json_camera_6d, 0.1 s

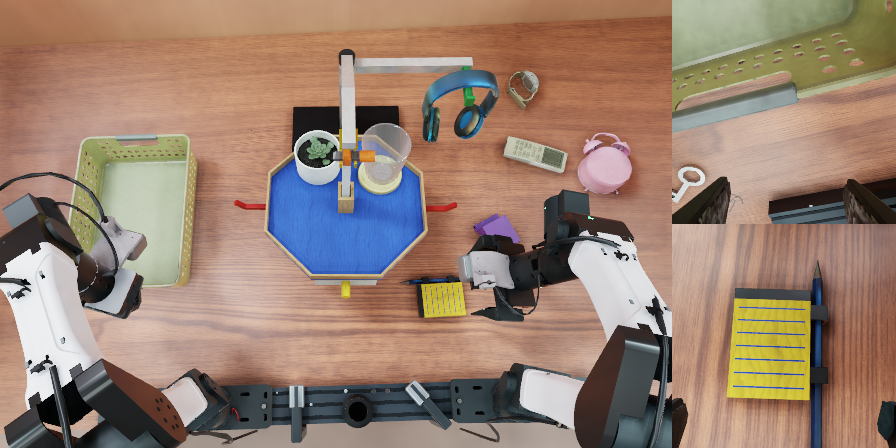R 237 105 825, -56 30 77, -7 -94 32, 93. L -347 120 775, 0 38 92, 97 24 -10, 54. Camera 895, -1 -32 -95
{"right": {"position": [0.237, 0.105, 0.825], "rotation": [-0.824, -0.128, -0.551, -0.068, -0.945, 0.321], "gripper": 0.093}, "left": {"position": [-0.347, 0.120, 0.775], "rotation": [0.257, -0.893, 0.370, 0.966, 0.238, -0.098], "gripper": 0.054}}

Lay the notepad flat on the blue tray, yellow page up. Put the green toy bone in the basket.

{"right": {"position": [0.237, 0.107, 0.827], "rotation": [-0.825, -0.136, -0.548, -0.067, -0.940, 0.335], "gripper": 0.094}, "left": {"position": [-0.387, 0.102, 0.773], "rotation": [0.112, -0.932, 0.345, 0.994, 0.108, -0.030], "gripper": 0.055}}
